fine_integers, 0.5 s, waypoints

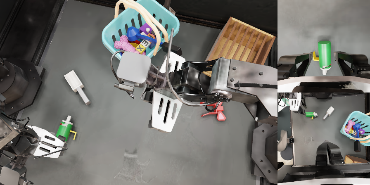R 7 -8 250, 0 50 -86, 100 0 0, 0. L -141 234 71, 0 -2 -100, 9 100 -2, 59. Camera -115 -29 700, 28 8 -96, 24 -97 -1
674,-802,25021,-19205,-19289,-5236,0,-14075,23437,7140,1413,31378,-282,5921

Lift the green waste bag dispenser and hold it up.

674,-790,25015,-19197,-19283,-5246,0,-13834,23818,5795,1183,31424,-70,5964
